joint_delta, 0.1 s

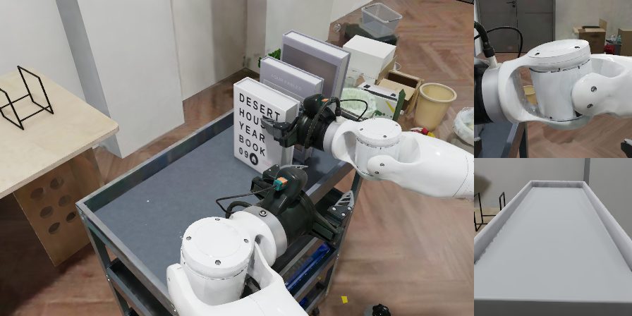R joints -56 -88 54 -75 26 21 -34, 677 -13 170, 98 5 -18, 5 -100 0, 47. L joints 50 -28 -50 -85 -58 4 -73, 430 142 239, 5 -98 -18, -100 -5 0, 77. Camera 219 536 678, 53 -52 -67, -69 -72 0

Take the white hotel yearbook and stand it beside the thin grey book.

R500500499502500498500518 L500500500500500500500501
